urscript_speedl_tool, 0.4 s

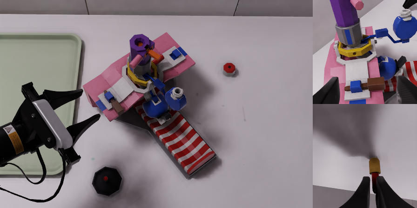R 375 830 480, -54 69 48, -67 0 -74, 6. L -139 667 313, 75 32 58, 57 14 -81, 52. Camera 864, -1 90 43, 100 1 0

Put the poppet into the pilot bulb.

speedl(in_tool([-0.100, 0.052, -0.038, -0.13, -0.01, -0.06]), a=5) # right
rq_move(255) # right
speedl(in_tool([0.004, -0.003, 0.000, 0.00, 0.01, 0.01]), a=5) # left
rq_move(3) # left
